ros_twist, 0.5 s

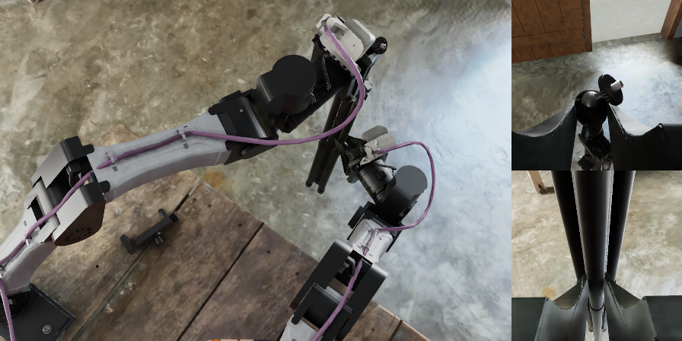R 610 -75 -50, 42 90 -8, 91 -42 -2, 14. L 624 -61 288, 98 -21 -2, -21 -98 -1, 29. Camera 142 -196 1143, 25 18 -95, 58 -81 0

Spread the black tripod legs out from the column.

right_twist: {linear: {x: -0.013, y: -0.060, z: -0.019}, angular: {x: -0.28, y: 0.09, z: -0.01}}
right_gripper: {position: 0.000}
left_twist: {linear: {x: 0.000, y: 0.002, z: -0.032}, angular: {x: 0.02, y: 0.04, z: 0.00}}
left_gripper: {position: 0.000}
